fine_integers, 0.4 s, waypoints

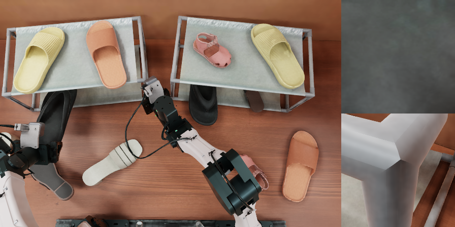R 495 97 130, 81 50 -31, 52 -85 0, 12. L 282 423 138, 50 -5 -86, -5 -100 3, 87. Camera 152 6 969, 28 0 -96, 1 -100 0
49479,9677,12984,-22218,-6258,-16126,1165,28179,42343,13839,29907,-600,8072,8713

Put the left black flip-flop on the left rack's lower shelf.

49502,9687,13011,-22310,-6390,-16017,0,26934,45789,13258,30654,819,6458,6382
